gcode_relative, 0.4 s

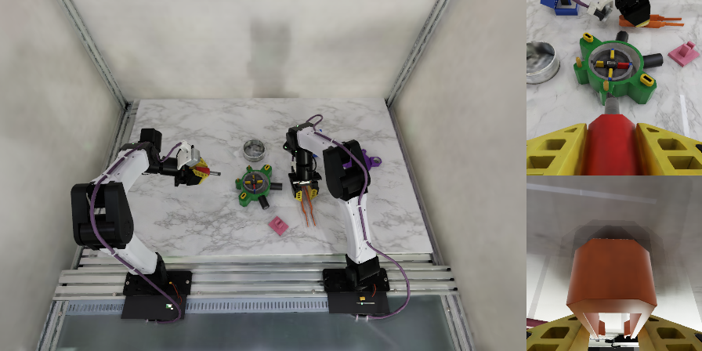R 279 -169 21, -53 -8 -84, 15 -99 0, 30. L 312 168 149, 12 -87 -48, -99 -14 1, 30. Camera -171 -4 943, 51 -2 -86, -1 -100 1

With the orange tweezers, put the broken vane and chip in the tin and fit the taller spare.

T1 G91 G1 X0.4 Y0.0 Z16.6 A1.2 B-2.4 C0.0 S28.6
T2 G91 G1 X0.0 Y0.0 Z0.0 A0.0 B0.0 C0.0 S0.0
